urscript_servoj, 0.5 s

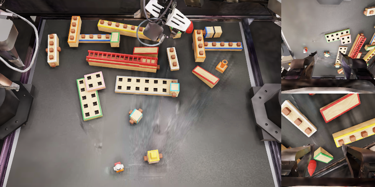R joints -32 24 -4 -8 64 -86, 282 -79 91, 14 3 -99, 53 84 10, 54. L joints -9 -47 32 4 85 -12, -8 288 281, 0 -31 -95, 100 1 0, 50. Camera -254 2 729, 41 0 -91, 1 -100 0
servoj([-0.5599, 0.4203, -0.0658, -0.1314, 1.1153, -1.4996]) # right
rq_move(54) # right
servoj([-0.1577, -0.8149, 0.5672, 0.0731, 1.4868, -0.2046]) # left
rq_move(70) # left

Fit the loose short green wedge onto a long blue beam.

servoj([-0.6732, 0.3774, 0.1138, -0.2198, 0.9037, -2.1656]) # right
rq_move(55) # right
rq_move(69) # left
